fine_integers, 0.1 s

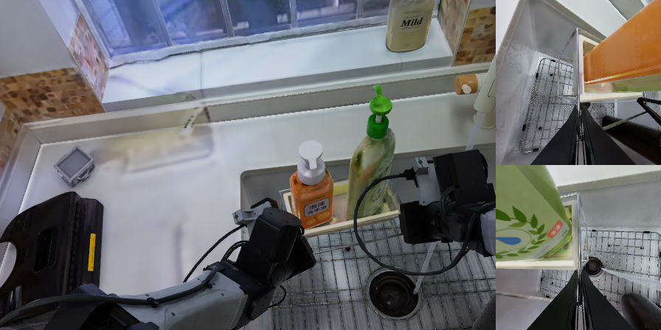R 375 -178 43, 49 28 -83, 14 -96 -24, 7. L 342 25 49, 61 -31 -73, 14 -86 48, 7. Camera -3 6 772, 59 11 -80, -2 -99 -16
37535,-17833,4299,-27665,-1022,-7528,682,34183,2505,4925,25500,4055,8185,699

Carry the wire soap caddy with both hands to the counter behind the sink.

37937,-16283,10166,-27277,-441,-8958,0,35429,4194,10800,25048,3058,9159,0
